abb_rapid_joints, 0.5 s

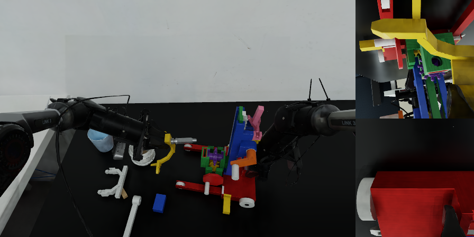R joints 14 116 -65 20 38 99, 352 -164 54, 5 25 -97, -98 20 0, 36. L joints -4 120 -74 -65 62 -47, 388 82 150, 5 -81 -58, 98 -6 18, 24. Camera 20 25 635, 68 3 -73, -1 -100 -4
T_ROB_R: MoveAbsJ [13.6,116.3,-65.3,19.7,38.2,99.2], vmax, fine, tool0;
T_ROB_R: g_MoveTo 35.9;
T_ROB_L: MoveAbsJ [-4.4,119.7,-74.4,-65.4,62.4,-47.2], vmax, fine, tool0;
T_ROB_L: g_MoveTo 23.7;

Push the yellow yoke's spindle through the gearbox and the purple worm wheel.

T_ROB_R: g_MoveTo 0.0;
T_ROB_L: MoveAbsJ [-4.5,128.2,-80.2,-59.2,59.5,-43.3], vmax, fine, tool0;
T_ROB_L: g_MoveTo 0.0;
